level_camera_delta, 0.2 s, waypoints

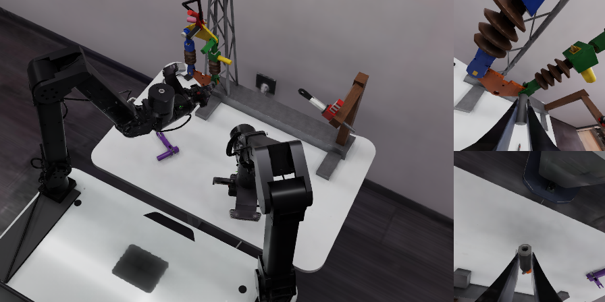R 53 1163 667, -3 100 3, -99 -3 10, 18. L -43 1027 922, 67 17 72, 59 -71 -38, 15. Camera 1233, 0 82 57, 100 0 0

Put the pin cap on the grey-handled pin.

R494494538505507510482 L500500500500500501485
